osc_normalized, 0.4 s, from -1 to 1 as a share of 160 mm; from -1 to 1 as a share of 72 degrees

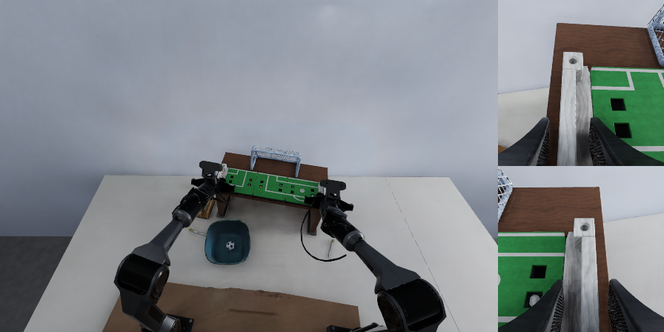R 433 -226 248, 82 -10 -57, -13 -99 0, 31. L 484 186 244, 81 -10 -58, -13 -99 -1, 30. Camera -93 33 987, 66 4 -75, 7 -100 1

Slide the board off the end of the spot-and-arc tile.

[-0.004, -0.001, -0.005, -0.002, -0.001, 0.001, 0.55, -0.003, 0.001, 0.001, 0.004, 0.000, -0.001, 0.57]
